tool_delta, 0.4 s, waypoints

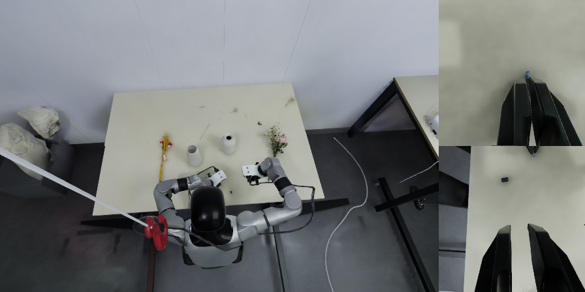R 138 1032 353, -49 87 -7, -13 1 99, 12. L 1 1147 367, 47 83 30, 54 0 -84, 3. Camera 1160, 0 89 46, 100 0 0

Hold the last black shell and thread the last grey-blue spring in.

R500501499499500501499 L499500500499500500511
